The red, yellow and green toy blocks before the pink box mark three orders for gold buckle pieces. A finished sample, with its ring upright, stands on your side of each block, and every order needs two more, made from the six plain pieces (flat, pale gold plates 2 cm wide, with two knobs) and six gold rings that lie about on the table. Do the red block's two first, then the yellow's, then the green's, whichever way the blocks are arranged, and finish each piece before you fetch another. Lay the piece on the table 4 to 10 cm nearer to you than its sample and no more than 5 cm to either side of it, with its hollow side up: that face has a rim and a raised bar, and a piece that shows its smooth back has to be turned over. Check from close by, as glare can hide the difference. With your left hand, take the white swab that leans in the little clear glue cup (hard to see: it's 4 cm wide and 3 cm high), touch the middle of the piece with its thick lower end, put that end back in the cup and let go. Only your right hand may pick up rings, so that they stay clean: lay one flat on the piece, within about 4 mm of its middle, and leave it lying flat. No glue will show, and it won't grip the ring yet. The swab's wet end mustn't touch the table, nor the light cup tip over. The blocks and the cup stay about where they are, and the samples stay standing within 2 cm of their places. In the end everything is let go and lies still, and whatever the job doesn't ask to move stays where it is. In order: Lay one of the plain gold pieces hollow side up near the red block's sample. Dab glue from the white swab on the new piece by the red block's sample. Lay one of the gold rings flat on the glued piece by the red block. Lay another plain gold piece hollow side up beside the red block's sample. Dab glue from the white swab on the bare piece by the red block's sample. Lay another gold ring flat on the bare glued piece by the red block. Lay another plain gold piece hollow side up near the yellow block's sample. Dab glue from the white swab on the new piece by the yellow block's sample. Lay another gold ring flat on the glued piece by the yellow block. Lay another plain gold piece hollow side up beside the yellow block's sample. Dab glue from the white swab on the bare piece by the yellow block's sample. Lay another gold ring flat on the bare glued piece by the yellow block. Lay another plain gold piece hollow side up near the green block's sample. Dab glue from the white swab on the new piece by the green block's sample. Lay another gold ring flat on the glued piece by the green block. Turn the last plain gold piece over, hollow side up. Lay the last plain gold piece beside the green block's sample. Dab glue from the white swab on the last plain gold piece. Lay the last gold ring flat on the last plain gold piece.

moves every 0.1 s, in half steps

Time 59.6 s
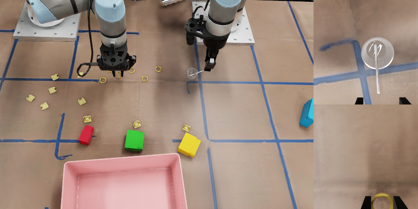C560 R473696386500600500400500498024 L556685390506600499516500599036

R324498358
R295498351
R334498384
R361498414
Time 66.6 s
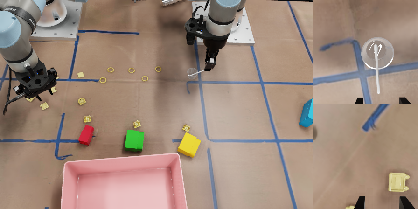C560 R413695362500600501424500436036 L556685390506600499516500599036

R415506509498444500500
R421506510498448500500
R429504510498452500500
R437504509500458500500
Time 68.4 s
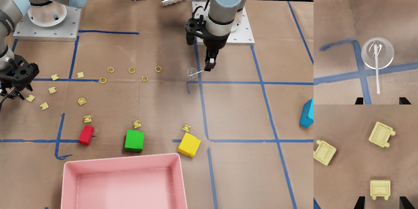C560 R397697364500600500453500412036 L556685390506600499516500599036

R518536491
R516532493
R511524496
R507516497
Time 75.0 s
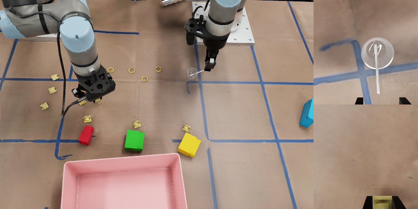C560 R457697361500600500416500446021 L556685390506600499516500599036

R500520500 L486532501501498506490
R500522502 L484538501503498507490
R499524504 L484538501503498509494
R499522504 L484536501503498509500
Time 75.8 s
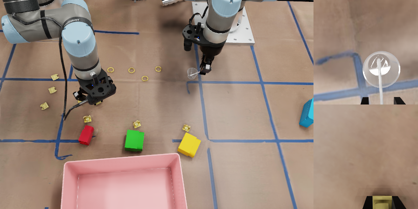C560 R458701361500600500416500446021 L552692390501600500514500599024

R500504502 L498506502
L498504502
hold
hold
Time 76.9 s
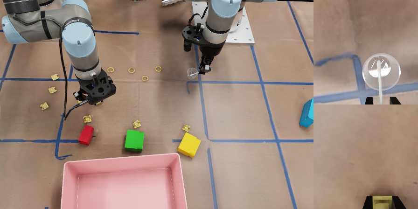C560 R458701361500600500416500446021 L552692391500600500514500599018

R500498500500500500515 L500498500500500500482
R500500500500500500515
R500498500500500500512 L500498498500500500490
hold
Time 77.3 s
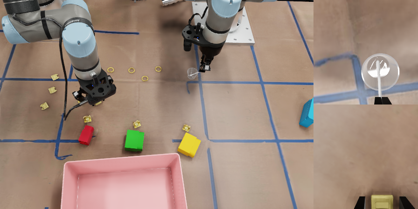C560 R458701361500600500416500446036 L552692391500600500514500599002

hold
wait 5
R500476500 L500468500
R500454500 L500434500
R500454500 L500434500
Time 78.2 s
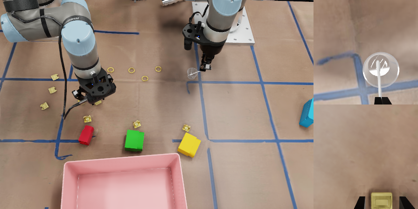C560 R458700361500600500416500446036 L552691390500600500514500599002

R500464500 L500446500
R500478500 L500466502
R500488500 L500482502
R500494500 L500492502
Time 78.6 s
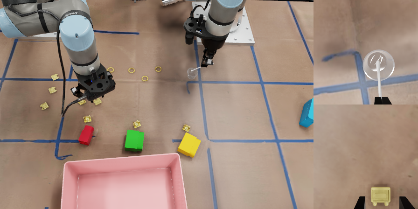C560 R458696361500600500416500446036 L552684390500600500514500599002

hold
hold
hold
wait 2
R482496511500506500500
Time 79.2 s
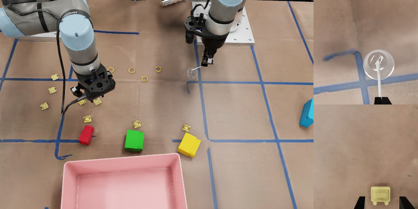C560 R458695361500600500416500446036 L552683390500600500514500599002

R436486541500524500500
R380476588500550500500
R337476637500574500500
R320486677500590500500
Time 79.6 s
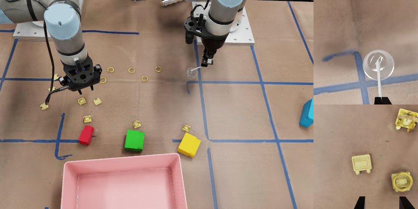C560 R445692370500600500408500461036 L552684391500600500514500599002

R361496648500572500500
R381510649500570500500
R417516621500554500500
R445516588500538500500
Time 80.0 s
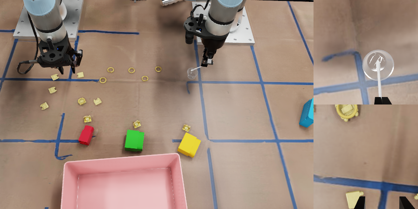C560 R430692387500600500401500490036 L552684391500600500514500599002

R468512555500524500500
R484508532502514500500
R491506515502506500500
R496504509
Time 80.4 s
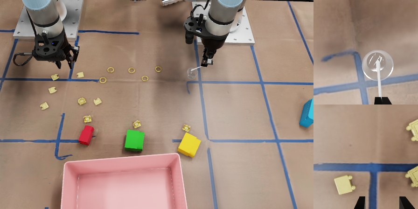C560 R427693392500600500400500497036 L552684391500600500514500599002

R497502506
hold
hold
hold
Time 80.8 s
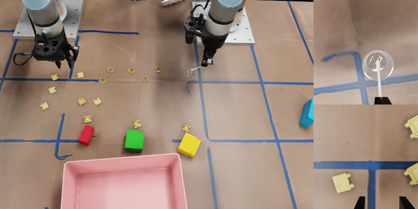C560 R427693393500600500400500498036 L552684391500600500514500599002

hold
L492496488
L470486464
L434476429
L384470389
L326470361
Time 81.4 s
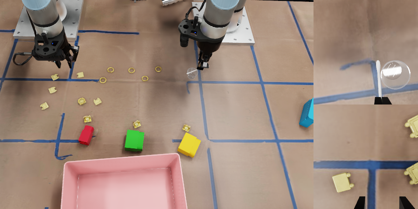C560 R427693393500600500400500498036 L547682385500600500514500599002

L264482345
L301490378
L258510389
L224530409
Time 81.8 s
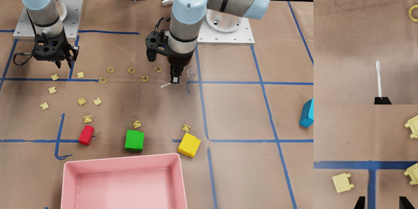C560 R427693393500600500400500498036 L519679366500600500514500599002

L274530437
L246546456
L243556480
L298548492
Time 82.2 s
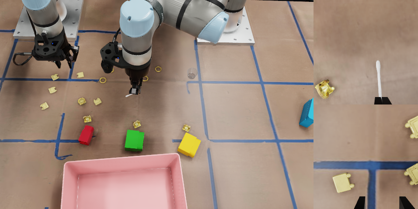C560 R427693393500600500400500498036 L493682359500600500514500599002

L308552504
L352544510
L397534510
L435524509
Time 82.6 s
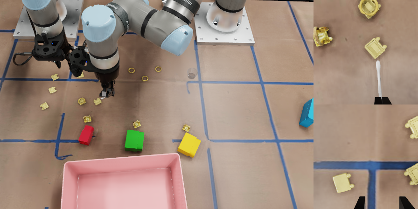C560 R427693393500600500400500498036 L470688360500600500514500599002

L466514506
L485510503
L496506501
hold
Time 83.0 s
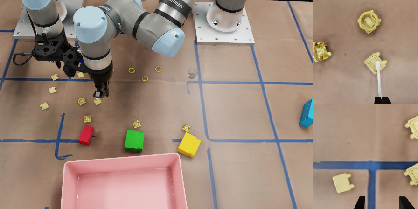C560 R427693393500600500400500498036 L466690360500600500514500599002

L506500499
L506498499
L506498499
L506498499
L504496499
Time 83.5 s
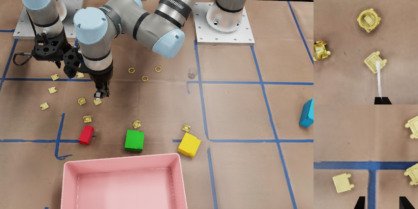C560 R427693393500600500400500498036 L467690360500600500514500599002

L502496500
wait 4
L498502500
L498504498
L498506498
L498508498
L498510498
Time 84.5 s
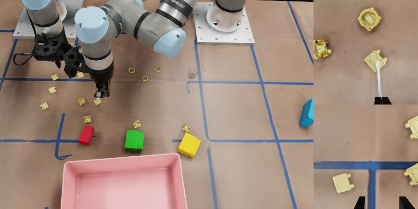C560 R427693393500600500400500498036 L467690360500600500514500599002

L500512498
L500512498
L500512498
L500510498
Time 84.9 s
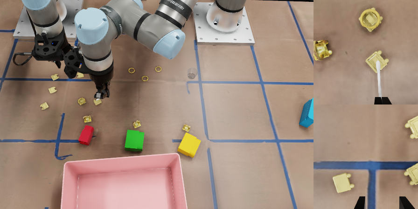C560 R427693393500600500400500498036 L467691360500600500514500599002

L500510498
L502510498
L502508498
L502508498
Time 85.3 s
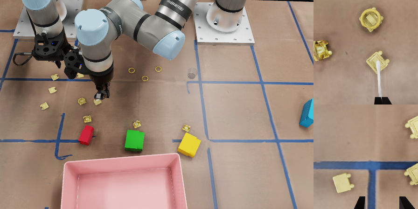C560 R427693393500600500400500498036 L467691360500600500514500599002

L502508500
L502510500
L502508500
L500508500
L500506500
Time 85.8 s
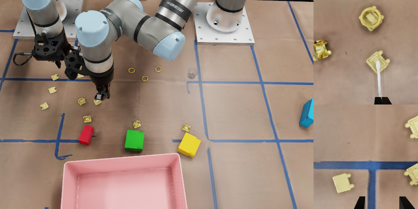C560 R427693393500600500400500498036 L467692360500600500514500599002

L500506500
L500506500
L500500500
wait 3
L500468500
L500438500
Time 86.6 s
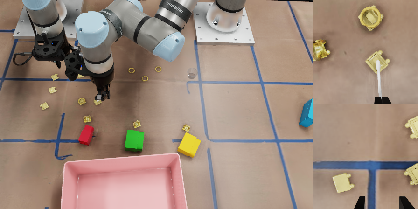C560 R427693393500600500400500498036 L467693360500600500514500599002

L498438498
L498446498
L498466498
L498480498
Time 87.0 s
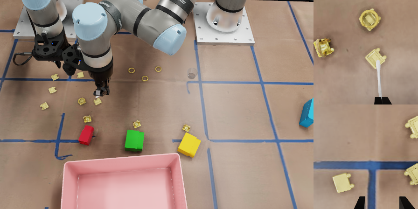C560 R427693393500600500400500498036 L467686360500600501514499599002

L498488498
L498492498
L498494498
L498496500
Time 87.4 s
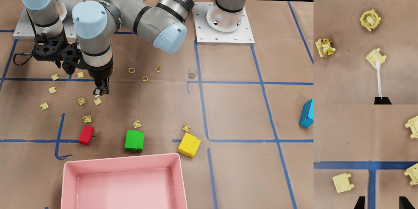C560 R427693393500600500400500498036 L467685360500600500514500599002

hold
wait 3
L514498499
L558488494
L621476492
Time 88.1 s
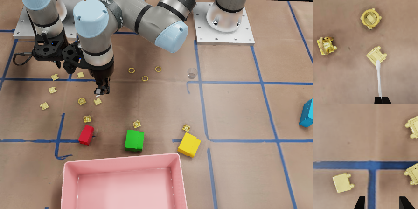C560 R427693393500600500400500498036 L469684359500600500514500599002

L694466495
L758460510502502502498
L717468515
L747472541
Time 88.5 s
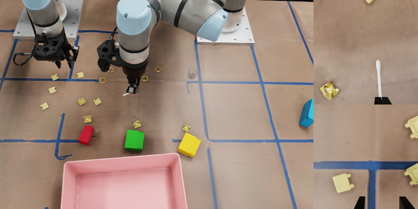C560 R427693393500600500400500498036 L495679359499600500514500599002

L761484572
L710490565
L723502593502502502498
L716516619
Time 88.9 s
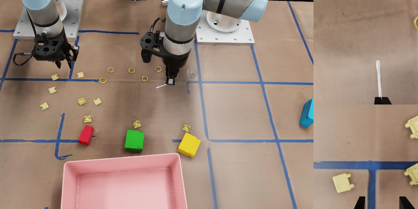C560 R427693393500600500400500498036 L523677367499600501515500599002

L712532640
L660530616
L635538618500502502498
L605540606
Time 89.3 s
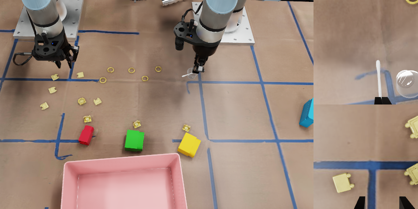C560 R427693393500600500400500498036 L544680381498600501515500599002

L578536587
L552528562
L529518540
L516512521
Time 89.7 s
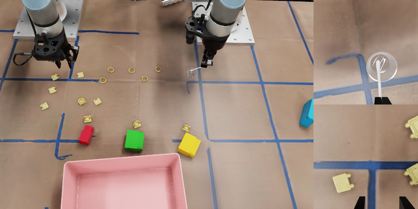C560 R427693393500600500400500498036 L552683389498600500516500599002

L508506512
L503504507
L501502504
hold
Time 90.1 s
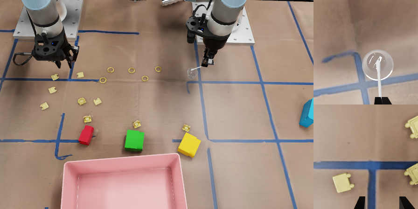C560 R427693393500600500400500498036 L552684391497600501516500599002

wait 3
L500512500
L500524500500500502498
L500536498
L500540498501500504498
L500542498
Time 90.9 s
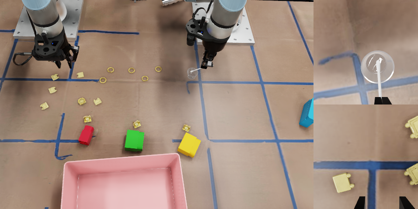C560 R427693393500600500400500498036 L553688391497600501516500599002

L500540500
L500534500
L500524500
L500514500
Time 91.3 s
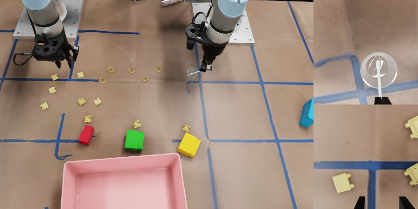C560 R427693393500600500400500498036 L553692391496600501516500599002

L500508500500500502534
L500504500500500500534
L500502500500500500534
L500500498500500500534
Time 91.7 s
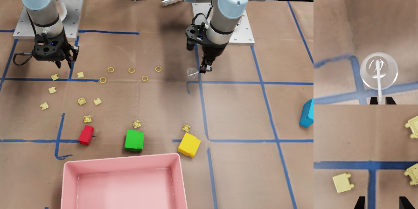C560 R427693393500600500400500498036 L553693391495600501516500599017

L500500500500500500526
L500498500500500500511
hold
hold
hold
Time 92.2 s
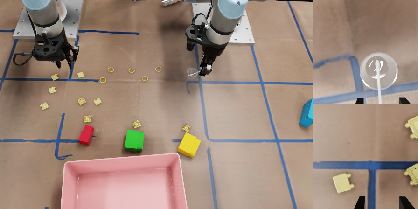C560 R427693393500600500400500498036 L553693391495600501516499599036

hold
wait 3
L513468496
L523438496
L523440496
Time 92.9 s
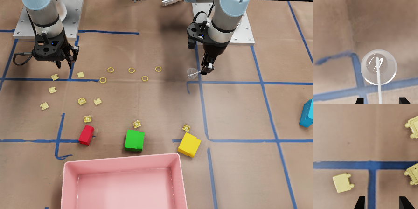C560 R427693393500600500400500498036 L554689391495600501516500599036

L519452497
L512470500
L506486499
L504494501
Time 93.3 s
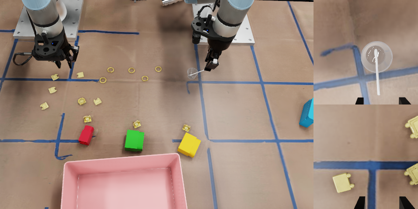C560 R427693393500600500400500498036 L555684390495600501516500599036

hold
L498504500
L498506500
L498506500
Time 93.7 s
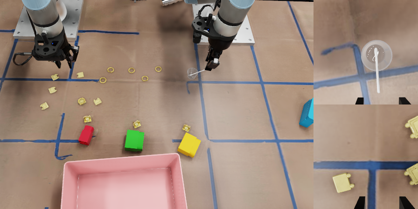C560 R427693393500600500400500498036 L556684390495600501516500599036

L498506500
L498506502
L498504502
hold
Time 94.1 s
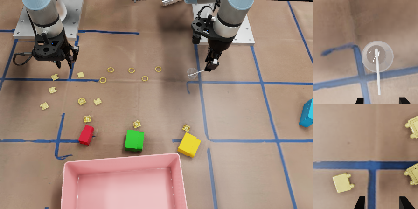C560 R427693393500600500400500498036 L556685390495600501516500599036

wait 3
R509498496
R531494485
R569488470
R616484456
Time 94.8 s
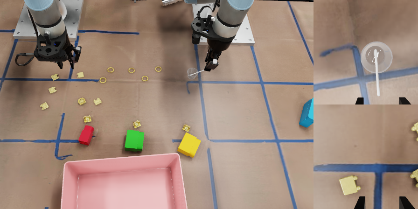C560 R429693392500600500400500498036 L555685390495600501516499599036

R667484451
R721488457
R769496476
R721500489
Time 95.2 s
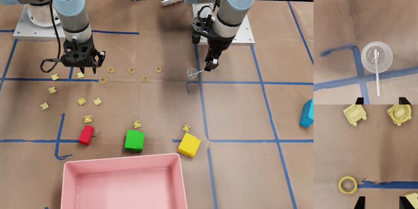C560 R449691386500600500400500498036 L555685390495600501516500599036

R745508516
R758518545
R706516543
R719524568
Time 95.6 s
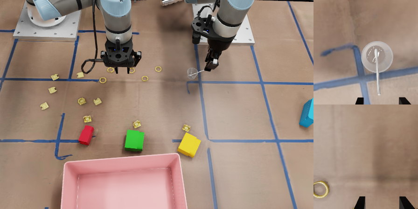C560 R482692388500600500400500498036 L555684390495600501516500599036

R712528585
R701530593
R664528585
R611520563
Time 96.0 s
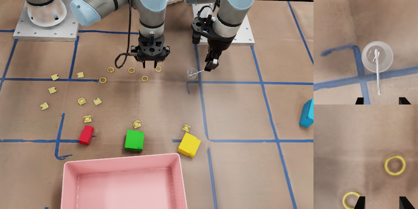C560 R505695398500600500400500498036 L555684390495600501516500599036

R566514540
R535508523
R516504511
R507502505
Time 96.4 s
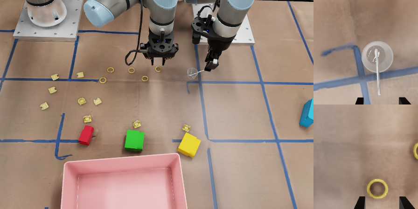C560 R511696402500600500400500498036 L555684390495600501516500599036

R504502503
hold
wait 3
R499508496
R499516492
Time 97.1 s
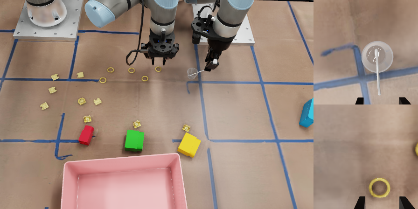C560 R512697402500600500400500498036 L555684390495600501516500599036

R502522488
R503524486
R503524486
R503522486
